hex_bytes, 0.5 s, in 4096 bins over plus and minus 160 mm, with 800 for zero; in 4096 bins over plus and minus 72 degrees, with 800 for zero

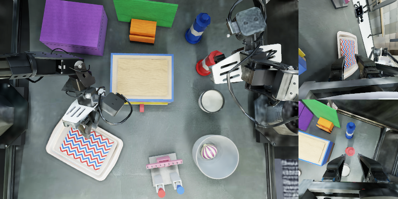R 215 516 157, -10 87 48, 95 -6 31, 36. L -160 635 -44, 5 63 -77, -33 -72 -61, 33. Camera 700, 3 100 8, 100 -3 0

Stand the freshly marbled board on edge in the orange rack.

80080080080080080069F80B7F87FD80280280375A
